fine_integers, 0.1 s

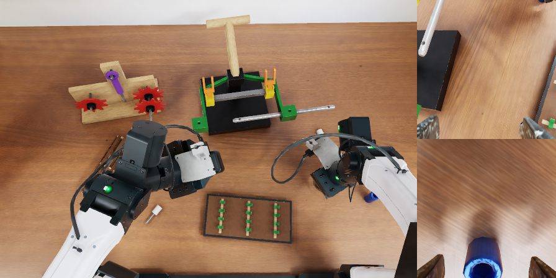R 256 -237 28, 13 7 -99, 53 -85 1, 51. L 247 60 197, 38 -66 -65, -93 -28 -25, 49. Camera 25 41 881, 37 2 -93, 0 -100 -2
25595,-23719,2821,-29814,-8538,-2252,5098,24651,5982,19701,20126,-16683,11249,4913

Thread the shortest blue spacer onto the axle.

25542,-23635,2719,-29800,-8524,-2062,4292,24659,5982,19710,20121,-16684,11270,4808
